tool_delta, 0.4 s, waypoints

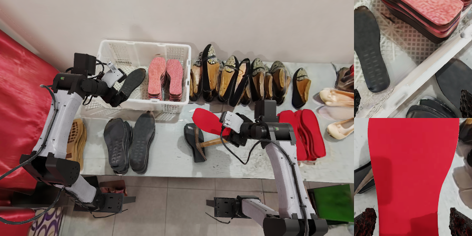R 211 712 248, -44 83 33, 41 -14 90, 71. L -233 680 404, 39 84 39, 69 2 -72, 93. Camera 916, 1 92 38, 100 -1 0

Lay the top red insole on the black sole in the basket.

R613460581514512454495 L473635477485511556501
